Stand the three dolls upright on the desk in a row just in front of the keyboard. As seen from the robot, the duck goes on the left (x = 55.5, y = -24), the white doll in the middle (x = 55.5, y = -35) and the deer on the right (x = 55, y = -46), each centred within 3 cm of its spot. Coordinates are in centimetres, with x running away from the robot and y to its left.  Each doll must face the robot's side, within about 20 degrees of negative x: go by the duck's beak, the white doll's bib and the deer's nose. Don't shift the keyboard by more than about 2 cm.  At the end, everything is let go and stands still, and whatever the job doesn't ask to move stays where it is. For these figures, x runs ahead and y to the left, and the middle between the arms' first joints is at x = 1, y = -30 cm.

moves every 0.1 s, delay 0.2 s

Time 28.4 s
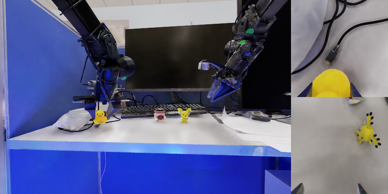C502 R558506366452583528523481596057 L463522367470582549587502550041

hold
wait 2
L509497512500504501490
L520495523500508500490
L516499517500507500490
L516504514498508501490
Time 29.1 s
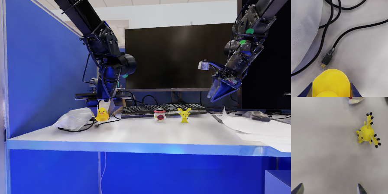C502 R558506366452583528523481596057 L466518372472580552588501547041

L522503522498510500490
L527502527498512499490
L517503515498508500490
L517507515497507500490
L522509521498509500490
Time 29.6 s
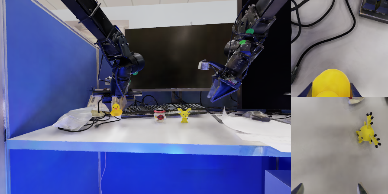C502 R558506366452583528523481596057 L476518382478580555594502535041

L527510526498511500490
L517508515498508500490
L515511512498507500490
L516512514498507500490
L516514514498507499490
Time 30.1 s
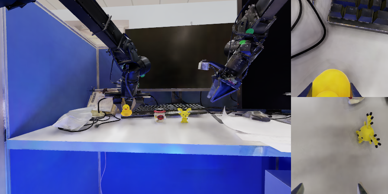C502 R558506366452583528523481596057 L484519391483580557597502525041

L513513511498506499490
L509508507499504499490
L505510503499503499490
L504513502498503499490
L504514503499504499490
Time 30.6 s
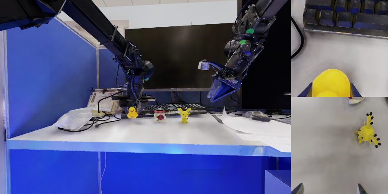C502 R558506366452583528523481596057 L489523395487581557598503518041

L503514503499503499490
L503511503
L503512502499502499490
L502512501
L502510501500502499527
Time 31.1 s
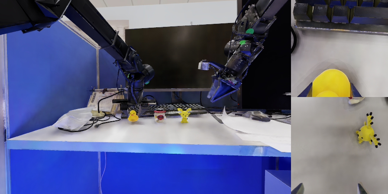C502 R558506366452583528523481596057 L489527396488581557599503515041

L502508501500501498527
L501506501499501498522
L501504501499501498505
L501504501
L502504501
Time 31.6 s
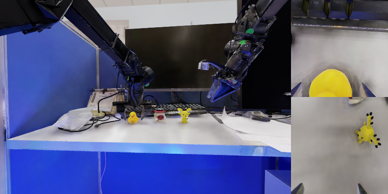C502 R558506366452583528523481596057 L489528396489581557599503514067

L502504501
L501503501
hold
hold
hold
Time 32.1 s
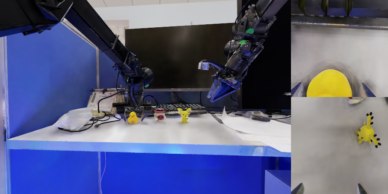C502 R558506366452583528523481596057 L490529396490582556599502514067

L502489492
L503478485
L503461477
L502449474
L496444472
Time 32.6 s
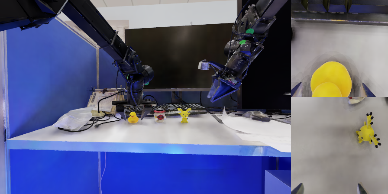C502 R558506366452583528523481596057 L491523391491582556599502512067

L492444472
L492466481
L495488491
L496501496
L497501497
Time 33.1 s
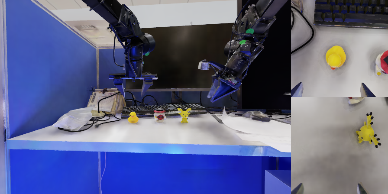C502 R558506366452583528523481596057 L490503383492581557599501512067

L497501498
L497500498
L498500499
hold
hold
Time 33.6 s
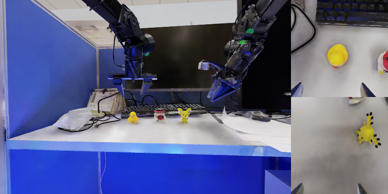C502 R558506366452583528523481596057 L489503382491582557599502513067

hold
hold
hold
hold
hold
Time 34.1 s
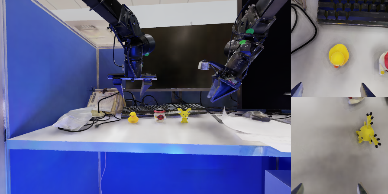C502 R558506366452583528523481596057 L489503382491582557599502513067

hold
hold
hold
hold
hold
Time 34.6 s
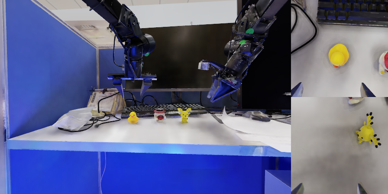C502 R558506366452583528523481596057 L489503382491582557599502513067

hold
hold
hold
hold
hold
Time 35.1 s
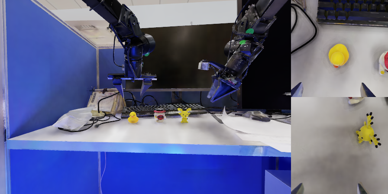C502 R558506366452583528523481596057 L489503382491582557599502513067

done
